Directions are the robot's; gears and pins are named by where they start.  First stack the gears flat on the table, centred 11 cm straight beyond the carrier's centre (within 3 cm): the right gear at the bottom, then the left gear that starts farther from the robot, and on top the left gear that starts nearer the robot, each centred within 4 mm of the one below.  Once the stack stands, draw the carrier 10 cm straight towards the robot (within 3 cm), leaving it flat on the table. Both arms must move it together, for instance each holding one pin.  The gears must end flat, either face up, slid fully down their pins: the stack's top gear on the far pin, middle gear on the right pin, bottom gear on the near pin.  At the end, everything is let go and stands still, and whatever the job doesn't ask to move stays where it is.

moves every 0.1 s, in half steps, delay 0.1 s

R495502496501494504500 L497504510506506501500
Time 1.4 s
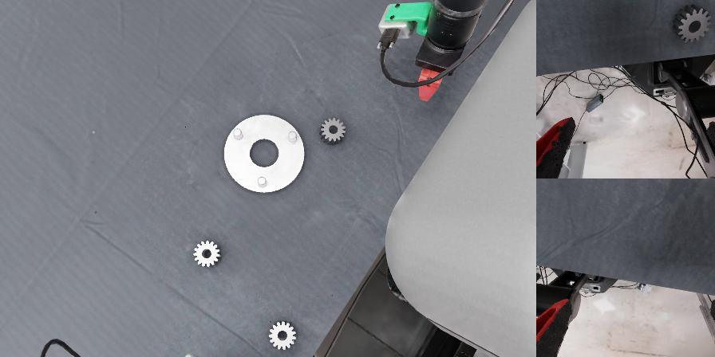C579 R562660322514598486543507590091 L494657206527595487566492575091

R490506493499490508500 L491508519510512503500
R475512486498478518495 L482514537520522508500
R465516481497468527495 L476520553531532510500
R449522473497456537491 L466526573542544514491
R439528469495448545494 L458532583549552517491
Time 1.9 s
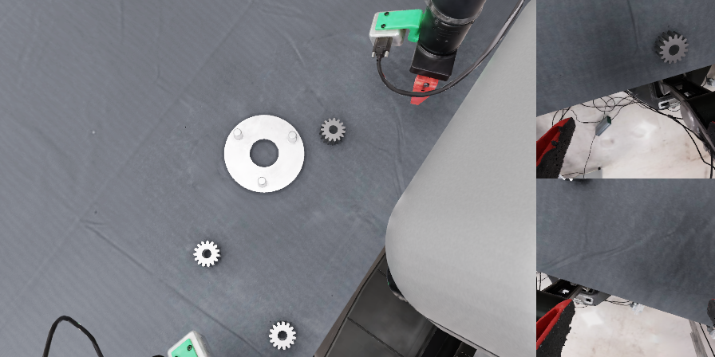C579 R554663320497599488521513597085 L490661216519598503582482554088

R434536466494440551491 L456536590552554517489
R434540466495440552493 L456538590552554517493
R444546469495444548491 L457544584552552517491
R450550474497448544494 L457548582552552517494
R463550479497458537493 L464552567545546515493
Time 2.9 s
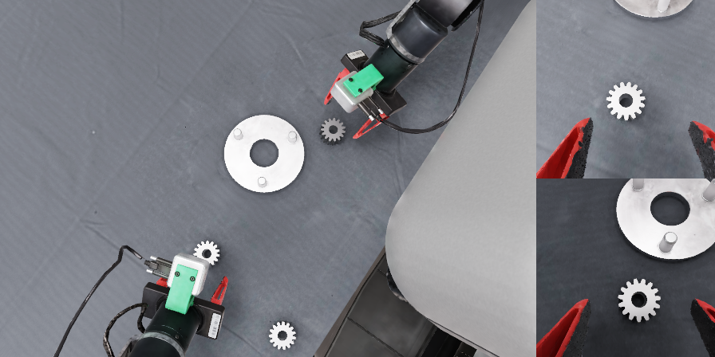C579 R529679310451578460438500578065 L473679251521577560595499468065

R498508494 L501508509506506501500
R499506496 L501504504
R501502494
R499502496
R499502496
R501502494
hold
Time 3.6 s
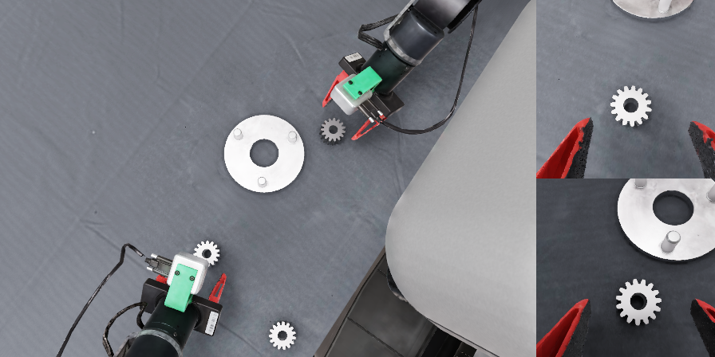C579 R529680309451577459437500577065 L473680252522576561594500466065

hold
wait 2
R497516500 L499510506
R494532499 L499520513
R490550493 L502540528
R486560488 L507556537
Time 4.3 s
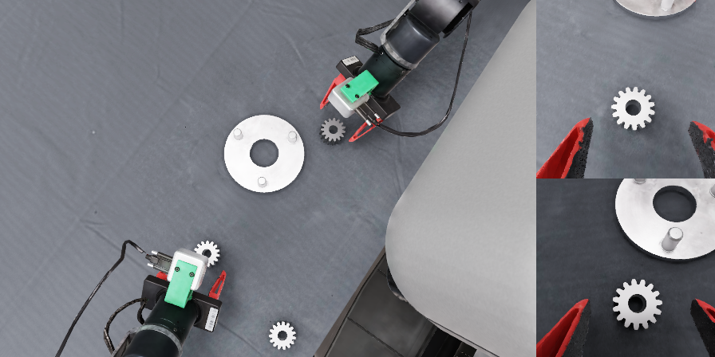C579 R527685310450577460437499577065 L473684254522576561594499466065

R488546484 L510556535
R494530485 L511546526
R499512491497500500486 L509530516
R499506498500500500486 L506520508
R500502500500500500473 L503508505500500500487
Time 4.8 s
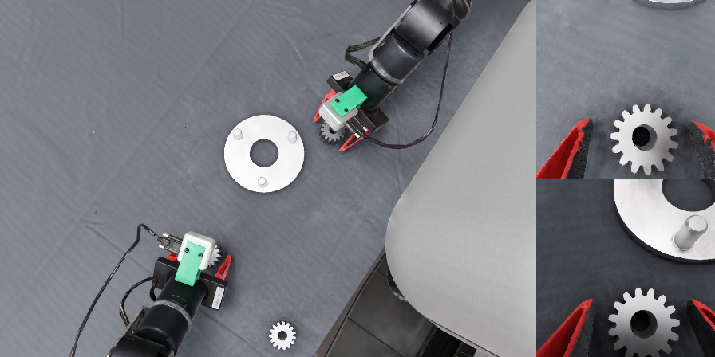C579 R526692307450576459436500577053 L474693259523576561594499466065

R501502502500500500480 L500504503500500500487
R502486503502500499480 L498500501500500500474
R502470503500502497483 L499500498500500500480
R482444503500500500483 L499486498501500502480
R459422507500500503483 L498472497500500503483
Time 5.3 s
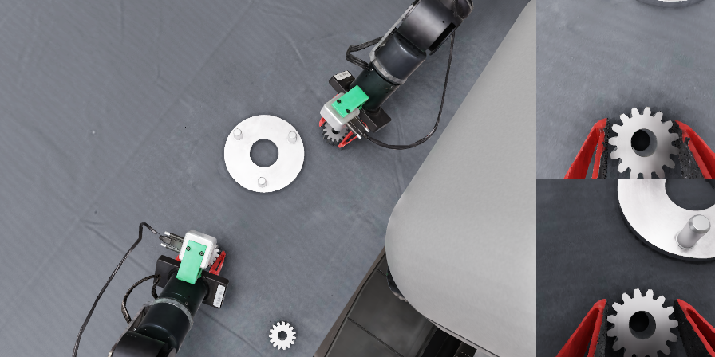C579 R526689307453578459436502577042 L474694259523576560594499466042

R407434517 L498446504498500501483
R368454525502498506490 L495422518503500500483
R341470521501498509490 L489424561
R336474513500498507490 L485442594
R337480508500496507490 L488462621
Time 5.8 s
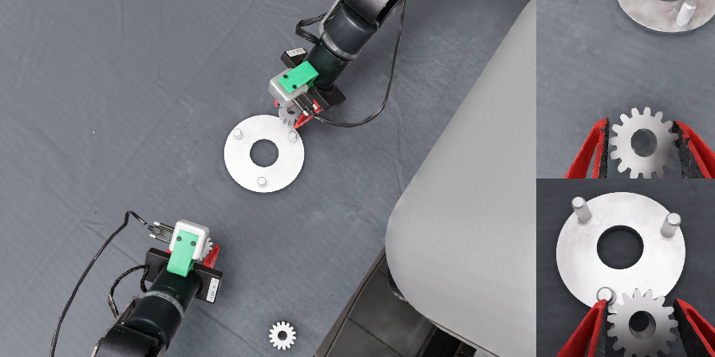C579 R501682314452578460438501578042 L471682266522578559595499467042

R338482507499496506490 L491478626
R364504501499496506490 L495488607
R387522496 L496490588
R437540491 L498490560
R471546486 L502490540
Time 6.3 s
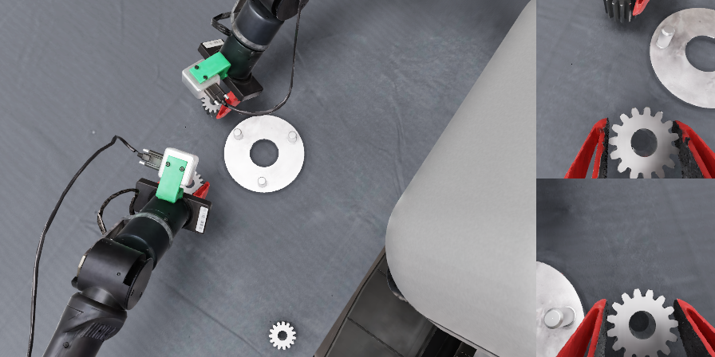C579 R473687318451578461436499577042 L469680288522577560594499467042

R494536485 L499492520
R499524491 L500494510
R497506495498500501505 L499494506
R498502497 L501492504
R500502497499500498516 L501492504
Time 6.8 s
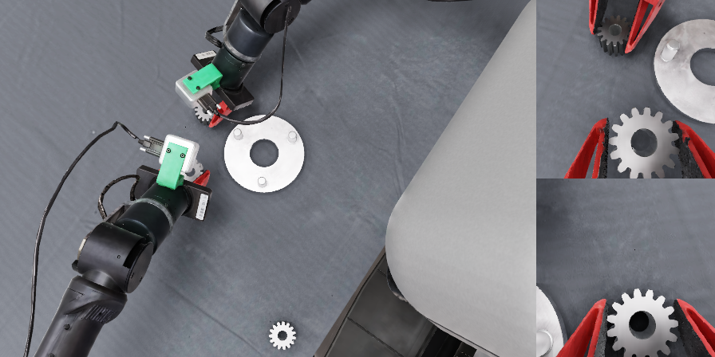C579 R472691317450577459436499577042 L469680290522577560594499466042

R500502497499500498516 L501494504
R506486501499502498511 L500494503
R510470507 L501496502
R529446509 L498496514
R544432520 L496498525
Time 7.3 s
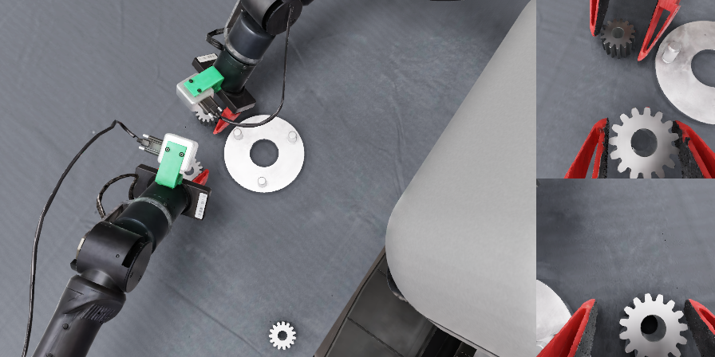C579 R474688314451576458436502577057 L469679291522577560594499466042

R583448507 L492498555
R616472499 L491500575
R636496487502502499493 L501506578
R638510484500502497493 L514512571
R616512487500502497491 L516514547
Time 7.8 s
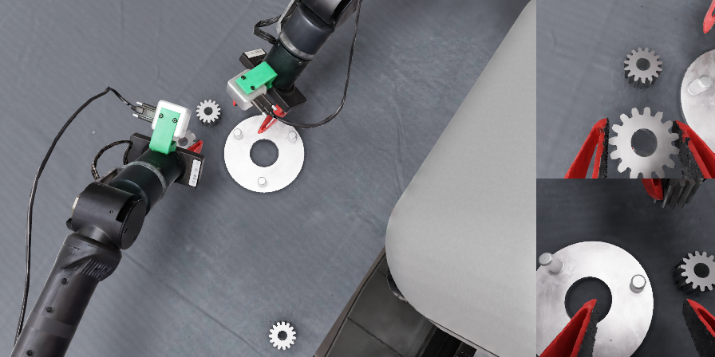C579 R498679310450576458435499576051 L466681305522577560594500467042

R598510490502502496494 L515512531
R567508497502502496495 L509510516
R545506498 L504510509
R521504502 L505506504
R511502505 L504504502
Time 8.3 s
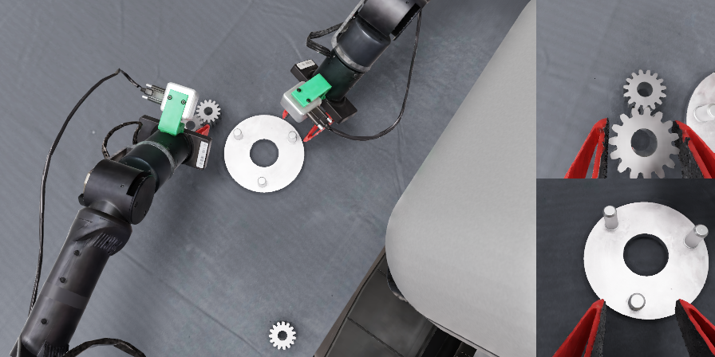C579 R512681307451576458435500576044 L469683310522577560594499466042

R503500505
R503500505
R502500506
R502500506
hold
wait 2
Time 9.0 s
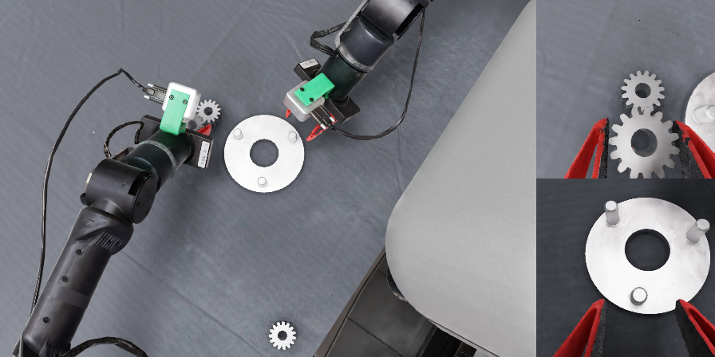C579 R512681308451577459436500577044 L469683310523576560594499466042

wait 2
L504502509
L508502519
L520506539
L530510552
L527514545
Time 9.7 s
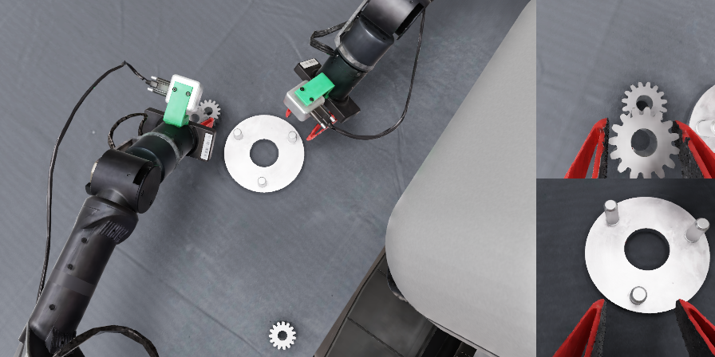C579 R512681308451577459436500577044 L471684316522577560594499467042

L521516529
L509516513
L501514504
L500508503
hold
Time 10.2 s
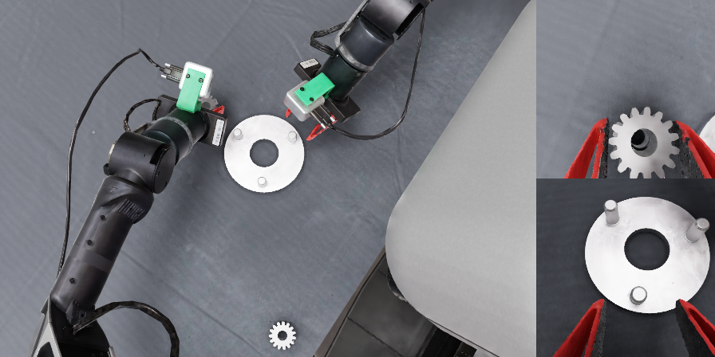C579 R512681308451577459436500577044 L473687320523577560594498466042

hold
hold
hold
L500500500501500502517
L500500500500500500517
L496486491499500498514
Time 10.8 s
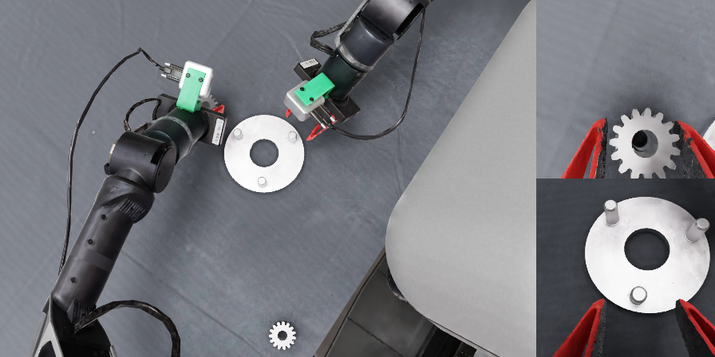C579 R512681308451577459436500577044 L473687320522576561594499466056

L493470483
L498454452
L501452421
L515472382
L522492357
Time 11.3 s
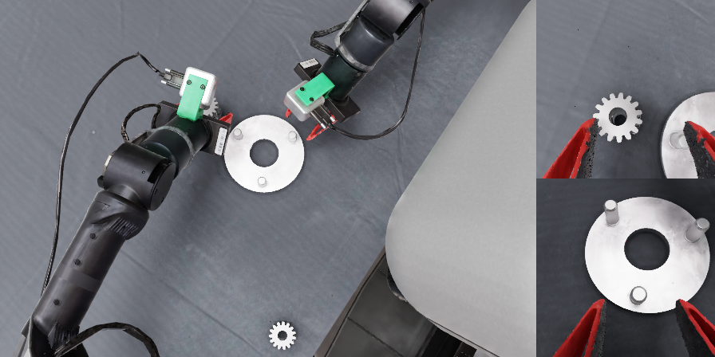C579 R512681308451577459436500577044 L476677309524575561594499465058

L531506343
L534512344
L535510345
L535508345
L538508346
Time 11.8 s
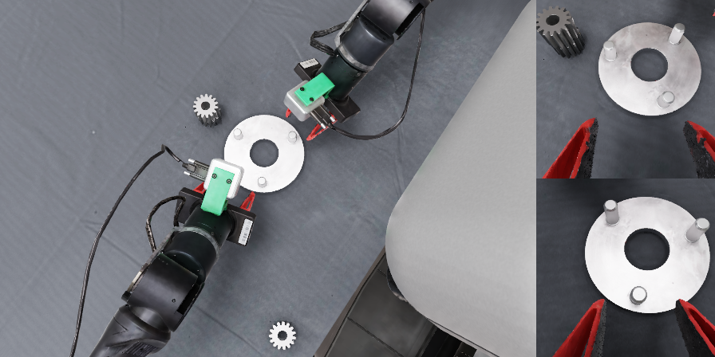C579 R512681308451577459436500577044 L487676275524575562593499464058

L538508346
L540508345496496501505
L540508345496496501505
L538510349
L537512354494496499500
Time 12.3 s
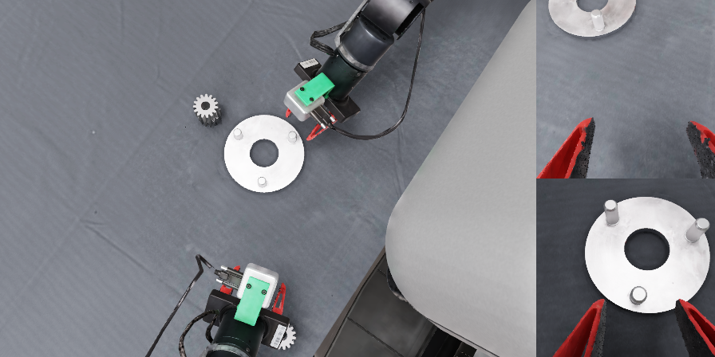C579 R512681308451577459436500577044 L497677242523575562593500464063

L528524377493496500500
L520534400493496500500
L512536445494498499500
L506536474
L501522492
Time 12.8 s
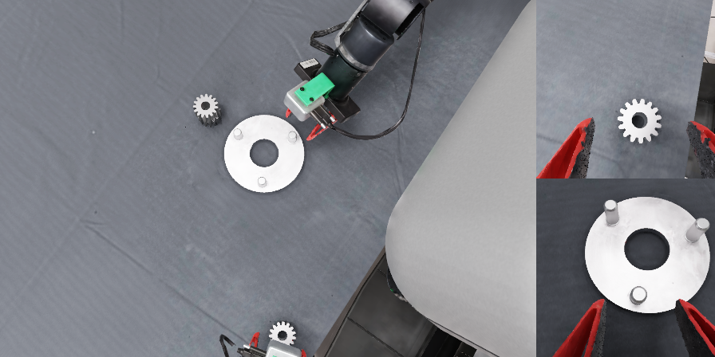C579 R512681308451577459436500577044 L502682224522576561594500466063

L503510498
L502502496
L499502496
L499504496
L499504496
L499502496
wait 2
L503514505
L505528511
L511544519
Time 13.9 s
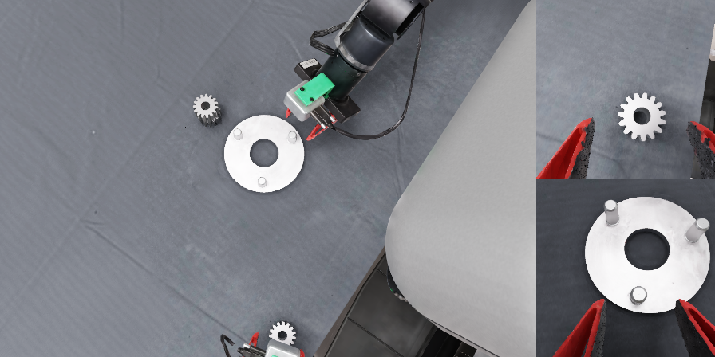C579 R512681308451577459436500577044 L502686224522576561594500466063

L515550524
L514538520
L510524515
L505510507500500497489
L501506502499500498489
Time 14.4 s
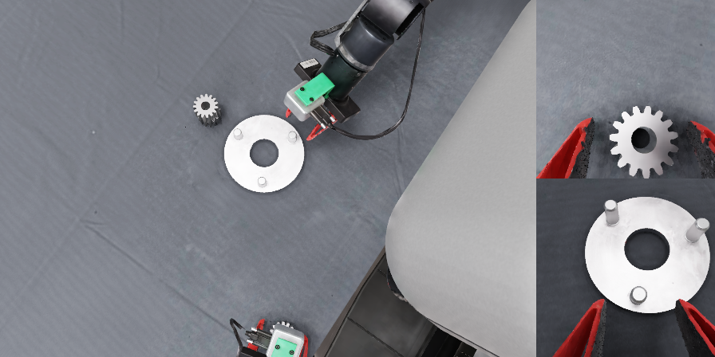C579 R512681308451577459436500577044 L504694227523576560594499466059

L500502500500500500475
L500500503500500500481
L500484500500500500480
L498466501500500500483
L496428505500500500483
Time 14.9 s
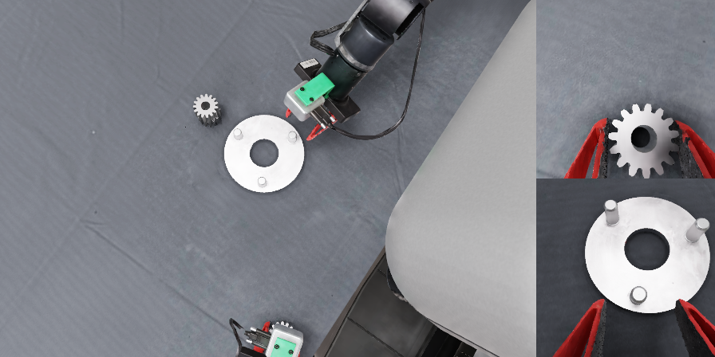C579 R512681308451577459436500577044 L504693227522578559594499466042

L496394512503500500483
L483394549
L466412580
L451442621507502503490
L448464642508504501490
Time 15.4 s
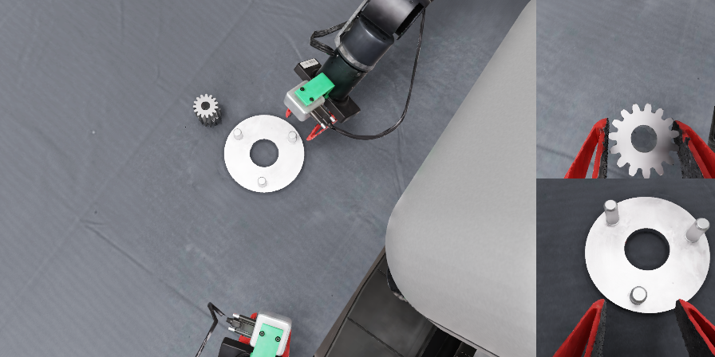C579 R512681308451577459436500577044 L498674238521578559595498468042

L443484648506504501490
L443488648506504501490
L447486647506504501490
L449486646506506501490
L449486646506506501490
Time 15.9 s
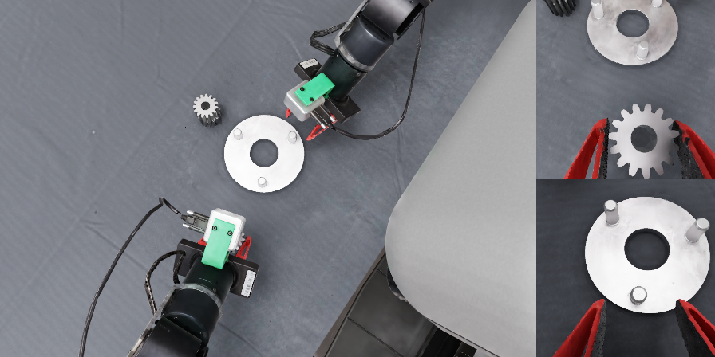C579 R512681308451577459436500577044 L482674270522578559594499467042

L447486647
L451488642
L456488639
L471494618
L486496601
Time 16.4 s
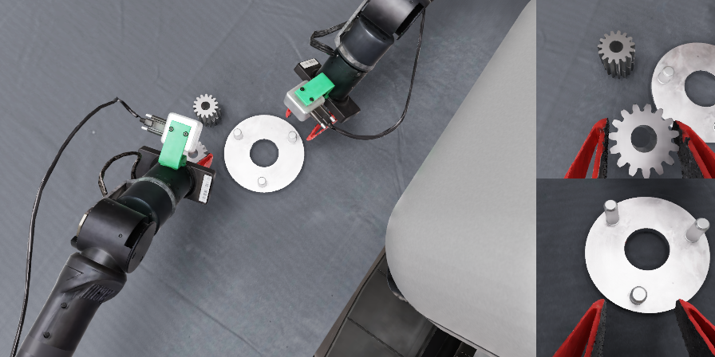C579 R512681308451577459436500577044 L468674301521577559594500467042

L503502567
L515504546
L514502527
L510502517
L505498511
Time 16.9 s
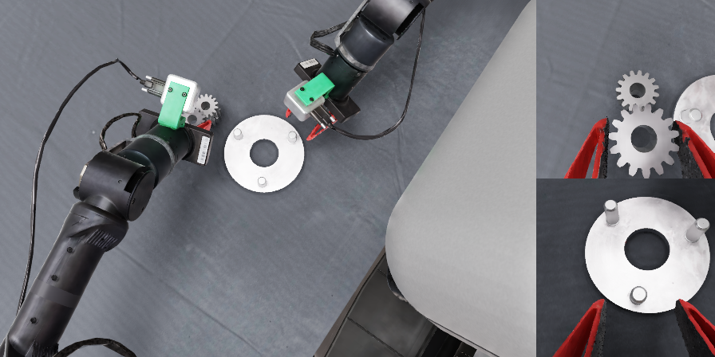C579 R512681308451577459436500577044 L470677310523577559594499466042

L503494508
L505494507
L503492505
L503492505
L502492506
L501494504
L501494504
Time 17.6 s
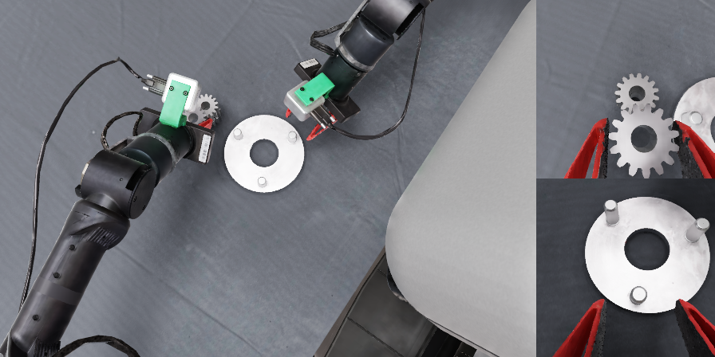C579 R512681308451577459436500577044 L470676311523577560594498466042

L500496503
hold
hold
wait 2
L504502509
L507504517
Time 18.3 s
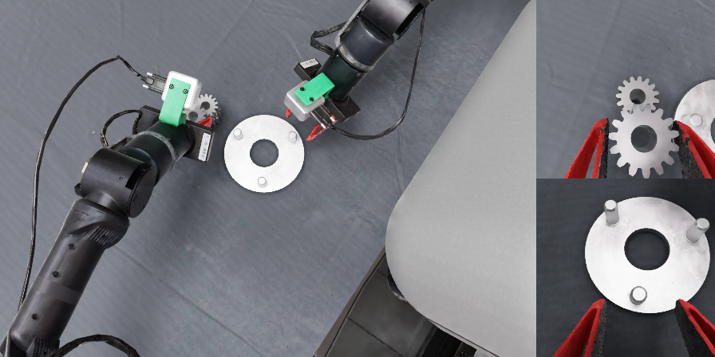C579 R512681308451577459436500577044 L470676311523577560594499466042

L514508534
L518514546
L517520537
L516522523
L507520507
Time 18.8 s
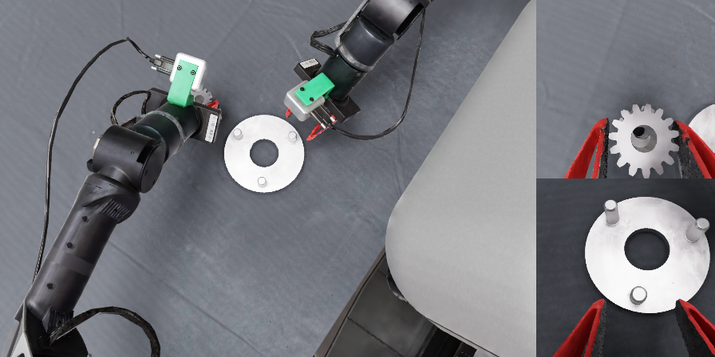C579 R512681308451577459436500577044 L473679319523576560594499465042

L501518502
L500510500
L502506499
hold
hold
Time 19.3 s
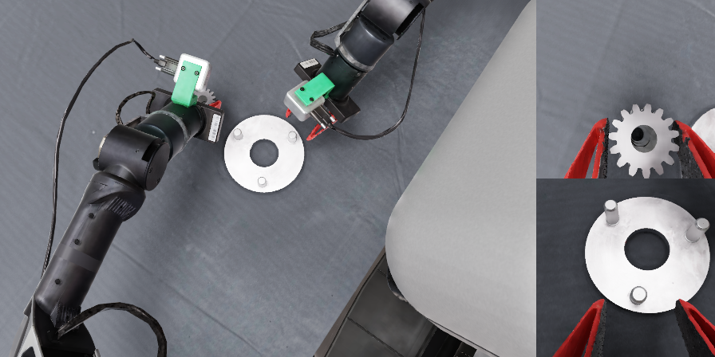C579 R512681308451577459436500577044 L473681319523577560594499465042

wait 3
L500502500500500500517
L500500500500500500517
L495496486500498500513
L486494470
L478492442
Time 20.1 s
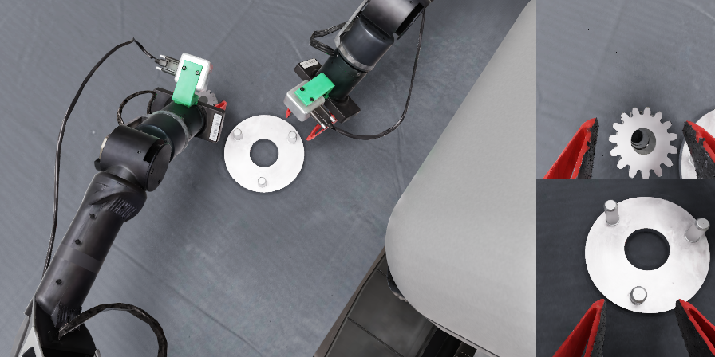C579 R512681308451577459436500577044 L473679318523576561594499465057

L469494421
L499508425
L529520440
L564528469496502498489
L576530490496502498489
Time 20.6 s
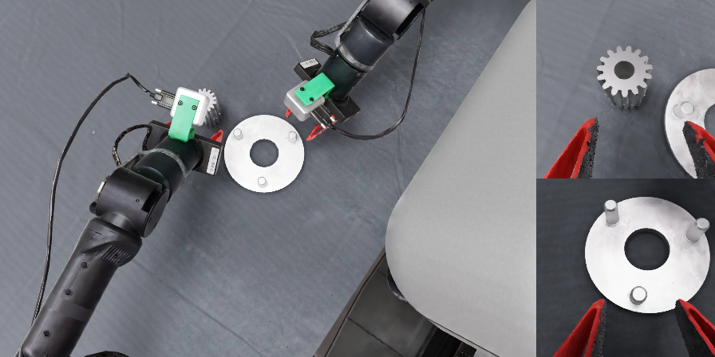C579 R512681308451577459436500577044 L476680306522576561594500467053

L557520501499502498491
L547514501
L520510498
L507506495
L501506494
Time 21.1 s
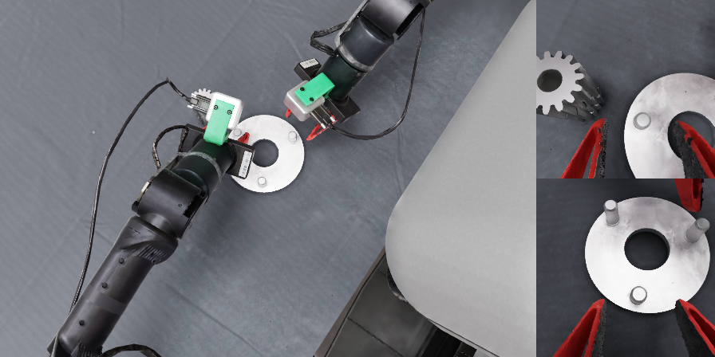C579 R512681308451577459436500577044 L484682307523576561594499466045

L501504494
L501504494
L501504494
L500504497
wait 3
R493510493 L501514504
R485520489 L504524509
